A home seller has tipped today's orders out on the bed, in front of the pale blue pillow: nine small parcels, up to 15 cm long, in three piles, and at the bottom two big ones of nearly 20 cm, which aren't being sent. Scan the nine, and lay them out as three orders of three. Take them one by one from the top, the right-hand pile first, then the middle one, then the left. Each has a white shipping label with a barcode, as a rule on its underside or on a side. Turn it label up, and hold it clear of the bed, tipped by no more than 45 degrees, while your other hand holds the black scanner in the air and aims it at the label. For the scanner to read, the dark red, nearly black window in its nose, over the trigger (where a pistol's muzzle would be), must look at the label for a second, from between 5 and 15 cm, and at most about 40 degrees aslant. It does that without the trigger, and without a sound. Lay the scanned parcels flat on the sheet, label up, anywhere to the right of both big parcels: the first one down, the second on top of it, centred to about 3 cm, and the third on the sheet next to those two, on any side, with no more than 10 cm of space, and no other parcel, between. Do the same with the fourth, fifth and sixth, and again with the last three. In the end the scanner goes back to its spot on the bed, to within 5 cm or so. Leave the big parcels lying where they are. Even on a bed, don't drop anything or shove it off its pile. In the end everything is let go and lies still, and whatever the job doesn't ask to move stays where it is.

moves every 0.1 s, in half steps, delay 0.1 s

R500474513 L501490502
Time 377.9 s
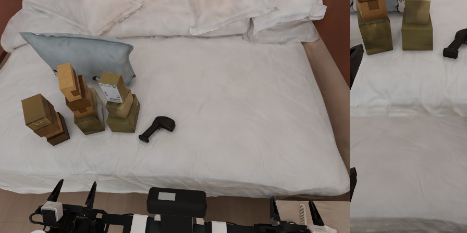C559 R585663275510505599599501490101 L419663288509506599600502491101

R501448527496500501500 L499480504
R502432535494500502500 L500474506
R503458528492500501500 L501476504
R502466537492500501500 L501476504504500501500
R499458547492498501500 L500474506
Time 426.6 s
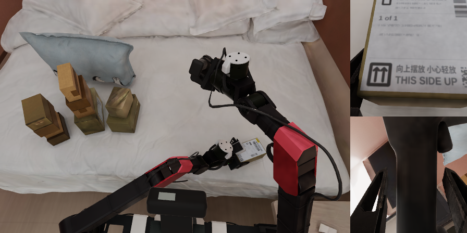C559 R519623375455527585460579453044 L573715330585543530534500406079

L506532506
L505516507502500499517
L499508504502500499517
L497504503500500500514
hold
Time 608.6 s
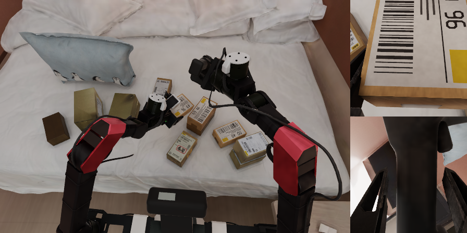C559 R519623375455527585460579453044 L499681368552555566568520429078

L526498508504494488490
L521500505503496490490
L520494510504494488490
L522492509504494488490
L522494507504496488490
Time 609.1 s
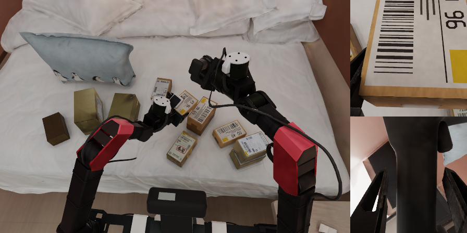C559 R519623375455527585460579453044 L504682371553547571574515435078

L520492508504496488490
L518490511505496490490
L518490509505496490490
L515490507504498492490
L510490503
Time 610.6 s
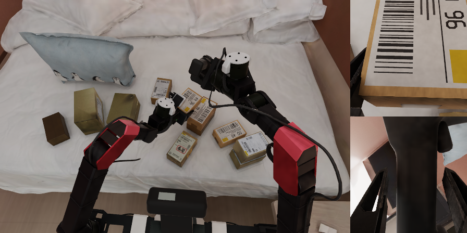C559 R519623375455527585460579453044 L508681373554541574578510438078

hold
L483510525500490500490
L468520547500480500490
L460526561500478500490
L467526545501484502490
L469522545501484502490
L465520552500482500490
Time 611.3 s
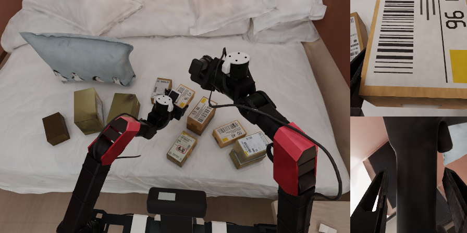C559 R519623375455527585460579453044 L502685382544541580585511448078

L460524561500478500490
L466522543499484503490
L467524545499486503490
L463526553498482501490
L460528561499478498490
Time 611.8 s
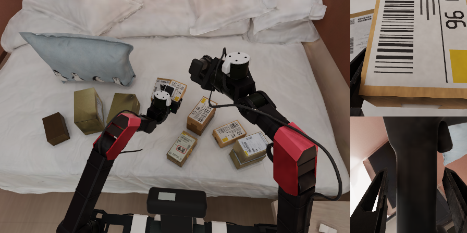C559 R519623375455527585460579453044 L494689394531541586592511462078

L468522543500486500490
L466522543499488498490
L463522553499488496490
L460526561498486494490
L464520544499490496490
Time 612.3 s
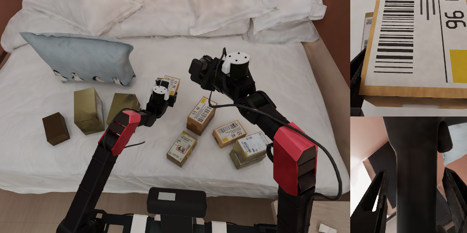C559 R519623375455527585460579453044 L487694405521540589596508473078

L466522543499494496490
L465524552499494492490
L460524562501492489490
L466520542500494494490
L474534534499496496490
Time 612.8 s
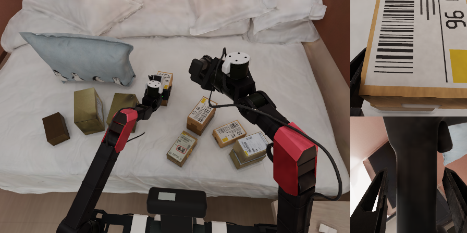C559 R519623375455527585460579453044 L479699417518539590598502480078

L483552536499498496490
L493540528
L496548512
L498546507
L498522507501500497517
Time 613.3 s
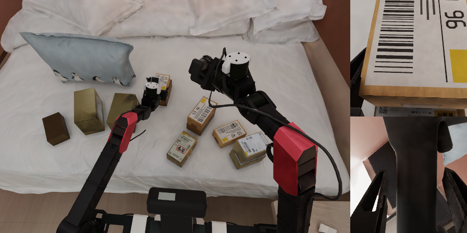C559 R519623375455527585460579453044 L476709423517540590598500481078

L497510503500500500517
L494506502500500500515
L494508500
L494510500
L496512499
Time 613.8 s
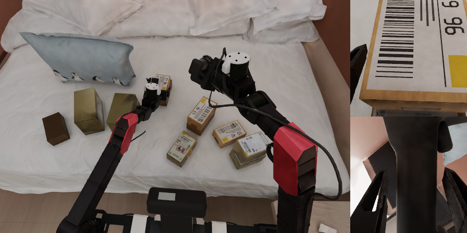C559 R519623375455527585460579453044 L477709424518538591598499481094

L497510499
L495462485
L492418471
L470394464497496499500
L453398463497494497500
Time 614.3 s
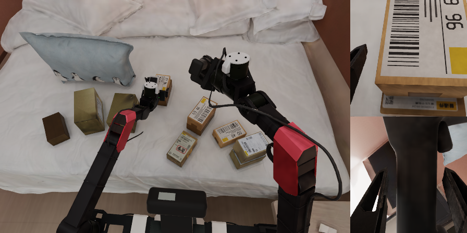C559 R519623375455527585460579453044 L475703420517541590598500481094

L436444463493492498506
L425480467489490499506
L427496466487490500500
L454496478493494498500
L457486479495494498500
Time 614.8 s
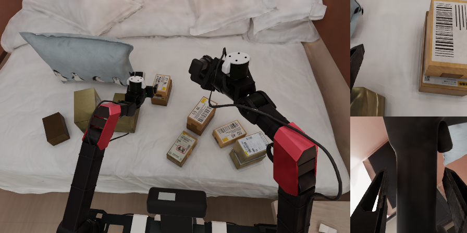C559 R519623375455527585460579453044 L460691412512545588599498488099

L445482475493492498500
L435480470491492499500
L449484482493494498500
L450488479493494498500
L446488472491492499500
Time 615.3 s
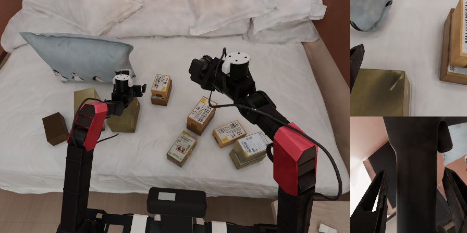C559 R519623375455527585460579453044 L447686408508549587600496494099

L435488465489490499500
L453484480495494498500
L451486481493494498500
L444488473491492499500
L433486466489490498500
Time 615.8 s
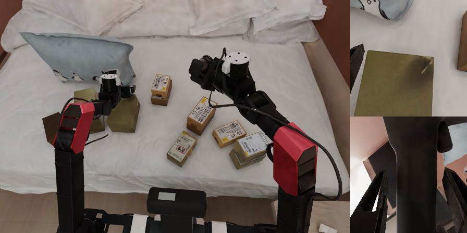C559 R519623375455527585460579453044 L435683402504554584600494499099

L450484479495492498500
L451484481496494499500
L444488473491494499500
L436488467489492498500
L449484480496492499500
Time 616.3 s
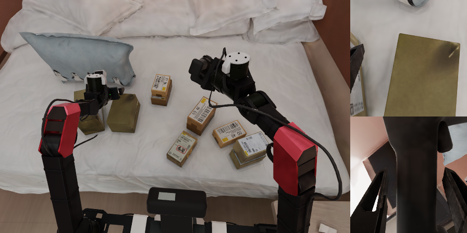C559 R519623375455527585460579453044 L422680395500560580600492505099

L452488478496492501500
L446496472494492500500
L435498465494492500500
L422498465496490501500
L428502464499488503500
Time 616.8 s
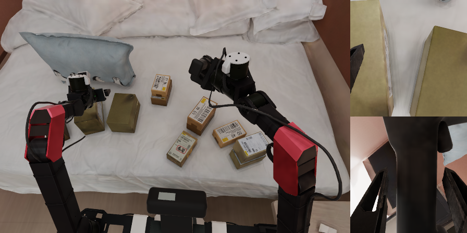C559 R519623375455527585460579453044 L408677389495563578599492513099

L433508466501488502500
L435514465503490503500
L433518464504488505500
L432524462504488505500
L458516476501492504500
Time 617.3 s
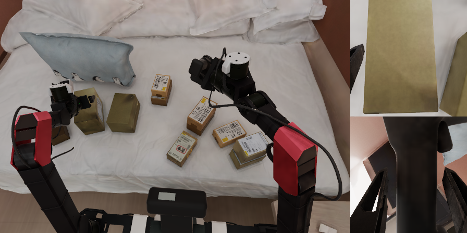C559 R519623375455527585460579453044 L391680381486561578597494522099

L458518476503492503500
L448518473508490504500
L438530462506488504500
L454522471501492504500
L459522474503492503500
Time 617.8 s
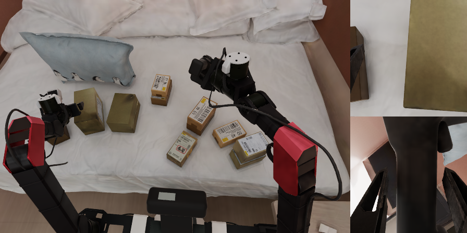C559 R519623375455527585460579453044 L380683376478556580596496529099

L448524473506490504500
L439534464506490504500
L455526473501492504500
L457524473501492504500
L450522473506490504500
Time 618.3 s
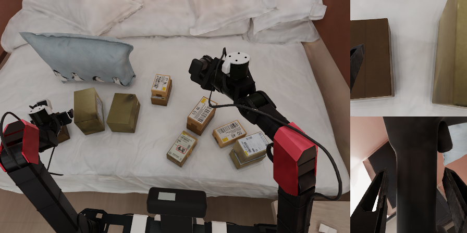C559 R519623375455527585460579453044 L367688369470552580593498537099

L440526468506488504500
L457528473503492501500
L467522478503494501500
L468516481503494503500
L469516483503494503500
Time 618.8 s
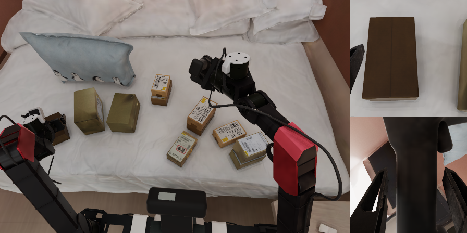C559 R519623375455527585460579453044 L357692363463547580590498543099

L473516484
L481512488501496502500
L483508489
L489510491
L487510492501498502500
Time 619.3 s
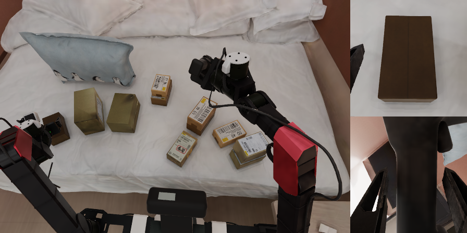C559 R519623375455527585460579453044 L351695360460545580589498546099

L487508492
L487508492501496502500
L492506494
L497504497
L499504498
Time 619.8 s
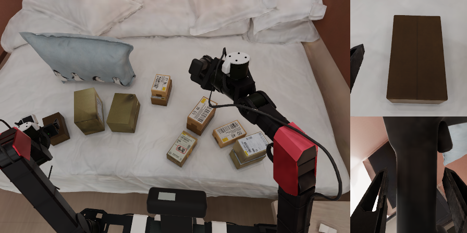C559 R519623375455527585460579453044 L349696359458544579588499547099

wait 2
L497532503
L496562506497500499500
L498578505494500496500
L498574507
L496570512498498501500
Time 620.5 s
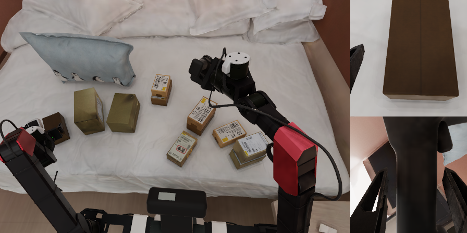C559 R519623375455527585460579453044 L348707359458546578588499548099

L497550510
L501554508
L499552511
L498548511
L499544511
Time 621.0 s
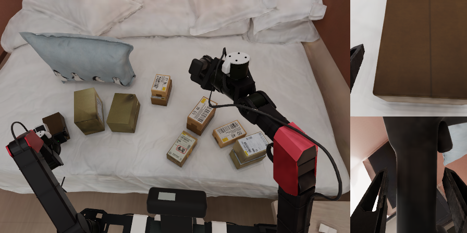C559 R519623375455527585460579453044 L346720360457547577587500549099

L499518511502502499460
L499500509503502501460
L499494504503500501460
L500494506503500501460
L500494506503500501460
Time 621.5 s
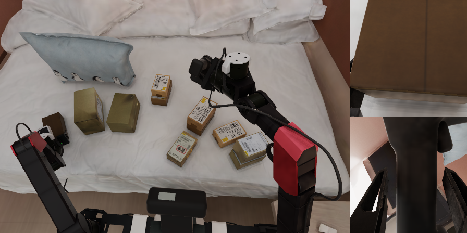C559 R519623375455527585460579453044 L347725361458548577588499548079

L498494505503500501460
L499476503500498500490
L502456499499498498490
L512446485492494488490
L519452470486490477490
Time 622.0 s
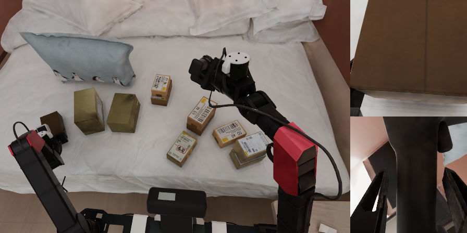C559 R519623375455527585460579453044 L346721360457550575587498550079

L525460462480486473490
L524460460479484471490
L526460459479486471490
L525458462480486473490
L521456463480486473490
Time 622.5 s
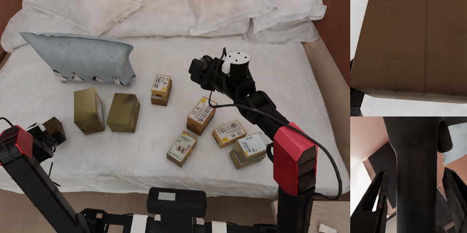C559 R519623375455527585460579453044 L353714350464573559577488562079

L519456464480486473490
L511468482490492484490
L501482497
hold
hold
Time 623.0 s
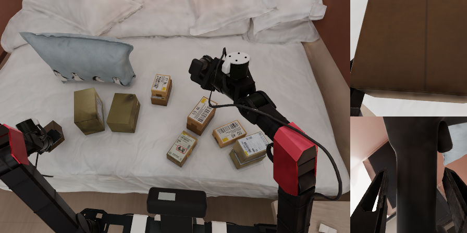C559 R519623375455527585460579453044 L356707345471583549571484569079

hold
L526492491492488490490
L552482484485478482490
L568470487485478480490
L569466493487478481490
L566468488485478482490
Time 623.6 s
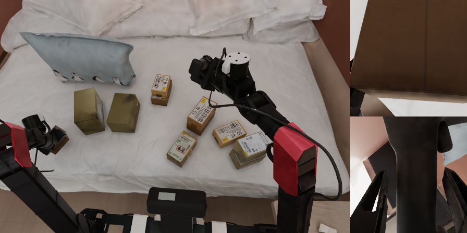C559 R519623375455527585460579453044 L365705341476590536555483582079

L568472487485478480490
L568472487485478480490
L568472487485478480490
L568474489484482478490
L569478493485486476490
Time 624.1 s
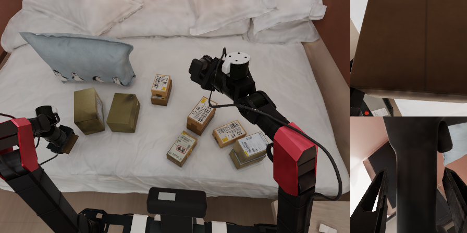C559 R519623375455527585460579453044 L380700337486597519534487593079

L571486497485488474490
L573492498484492472490
L577500501483496468490
L578502505484498467490
L579506507484500467490
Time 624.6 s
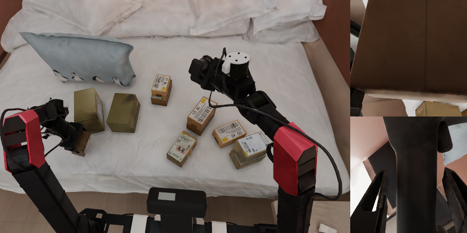C559 R519623375455527585460579453044 L400696336512599505520493598079

L578506505484502465490
L547504503490502478490
L546506503491500480490
L560506502487500475490
L556514502488502477490
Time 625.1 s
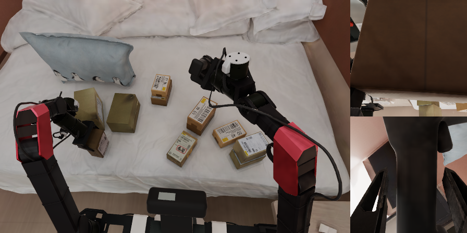C559 R519623375455527585460579453044 L415697337536593496518498598079

L542524500490502482490
L522532497495500491490
L509536497
L504524494497500499522
L504510494497502499522
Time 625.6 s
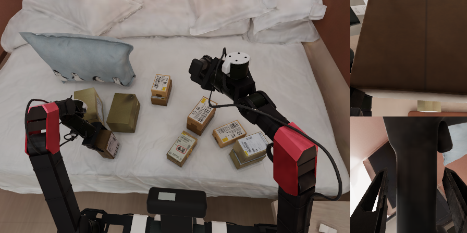C559 R519623375455527585460579453044 L421703338544589492518500598080

L504504494497502499519
L504502494
L505502496
L503502497
L503500497
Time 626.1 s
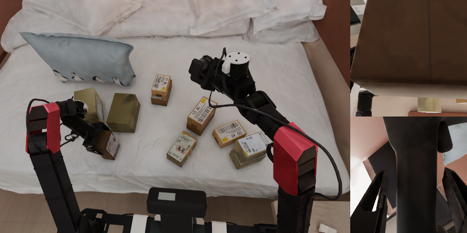C559 R519623375455527585460579453044 L421703338545589492518500598100

L505484496501500515500
L508468497506500530500
L513456500511502537500
L513454500511502538500
L513460500509504537500
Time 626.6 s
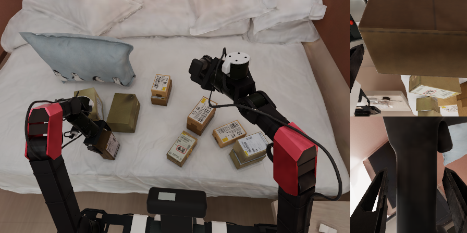C559 R519623375455527585460579453044 L422698337525597494517501598100

L515464499508506535500
L515468499506508536500
L516470499506510536500
L519478500506514536500
L519482500505516534500
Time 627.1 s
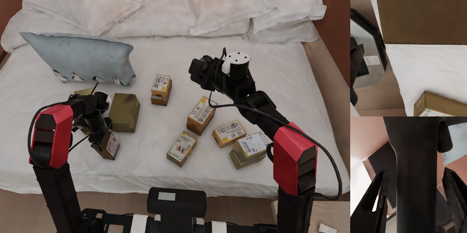C559 R519623375455527585460579453044 L425691337492600498523503597100

L519486500504514530500
L516490499503514527500
L513494500502512523500
L513494500502510523500
L513494500502510525500
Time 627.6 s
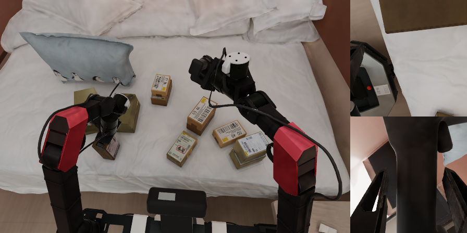C559 R519623375455527585460579453044 L428688336469595504532507594100

L515494499501512521500
L508498499499508511500
hold
hold
hold
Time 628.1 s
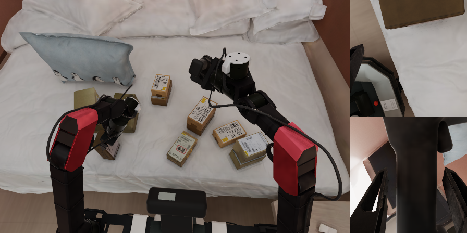C559 R519623375455527585460579453044 L430687336458590507538511592100

hold
L499500503480542505500
L501500502460586507500
L500500500455598509500
L500500500455598509500
L500500500453598510500
L500500500452598508500
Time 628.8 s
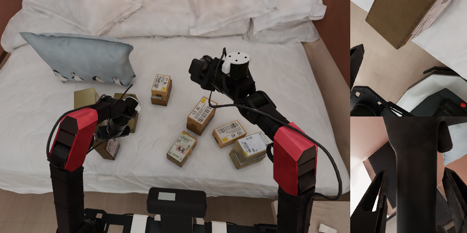C559 R519623375455527585460579453044 L430687336457590507587539530100

L500500500452598508500
L500500500454598507500
L500500500454598507500
L500500500453598510500
L501502502455598509500
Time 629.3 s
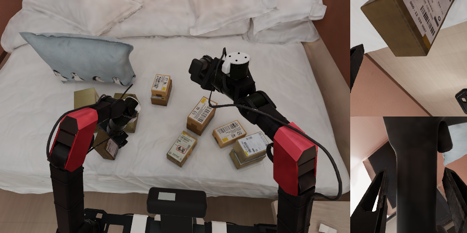C559 R519623375455527585460579453044 L430687336457590507564536432100

L500502500452598508500
L500500500454596507500
L500500500454598507500
L500500500474554505500
L500502500494512502500
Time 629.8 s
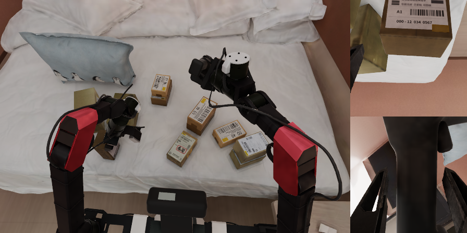C559 R519623375455527585460579453044 L430687336457590507484500401100

hold
hold
L479520507
L458542514500498500500
L447550512
L454560507
